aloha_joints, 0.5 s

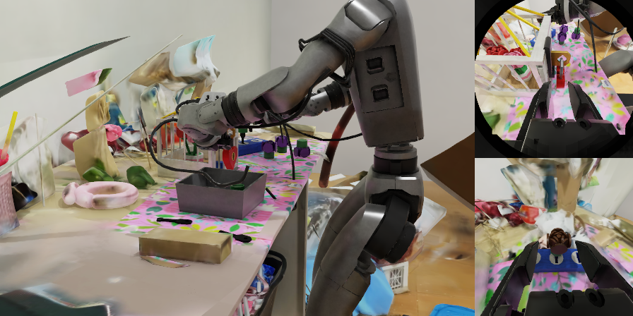R joints -14 -29 30 4 41 -11 -57, 312 -246 93, 81 -51 -28, -53 -85 0, 57. L joints -53 39 -47 48 -30 -19 -72, 290 47 90, -8 -88 -47, -100 9 0, 27. Camera -66 1226 368, 26 -94 -24, -96 -26 0
[-0.919, 0.674, -0.813, 0.839, -0.522, -0.334, -1.253, 0.33, -0.244, -0.499, 0.526, 0.074, 0.718, -0.198, -0.993, 0.70]

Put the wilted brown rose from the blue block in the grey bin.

[-0.918, 0.676, -0.816, 0.838, -0.524, -0.333, -1.253, 0.34, -0.283, -0.486, 0.501, 0.177, 0.740, -0.220, -0.924, 0.62]
